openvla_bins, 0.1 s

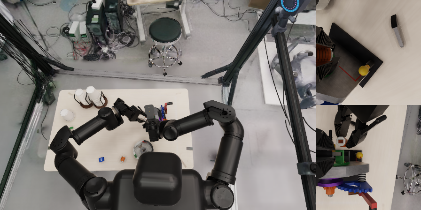R -40 97 1145, -9 -13 99, 98 -17 7, 12. L -88 87 1234, 51 30 80, 59 -81 -7, 23. Camera 1288, -1 -38 -93

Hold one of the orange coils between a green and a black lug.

128 128 128 128 128 128 0 128 127 128 128 128 129 0
